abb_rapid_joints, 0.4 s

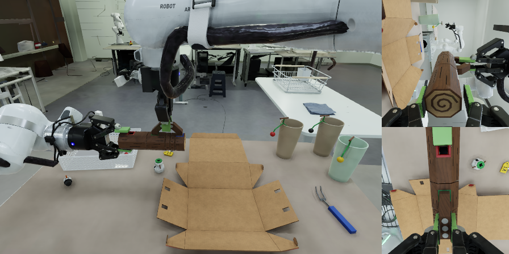R joints 40 16 12 -79 -5 94 -36, 422 68 264, 0 0 -100, 100 -3 0, 16. L joints -35 -3 41 -143 -83 86 50, 425 185 213, -2 -100 1, 2 1 100, 58. Camera -99 -21 540, 88 4 -47, 5 -100 1
T_ROB_R: MoveAbsJ [39.9,16.2,11.9,-78.9,-4.5,93.5,-36.1], vmax, fine, tool0;
T_ROB_R: g_MoveTo 16.4;
T_ROB_L: MoveAbsJ [-34.5,-3.2,41.1,-142.6,-82.7,85.7,50.2], vmax, fine, tool0;
T_ROB_L: g_MoveTo 58.2;

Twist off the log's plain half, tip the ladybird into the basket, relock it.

T_ROB_R: g_MoveTo 0.1;
T_ROB_L: MoveAbsJ [-34.4,-3.0,41.1,-142.5,-82.6,85.5,50.3], vmax, fine, tool0;
T_ROB_L: g_MoveTo 73.6;
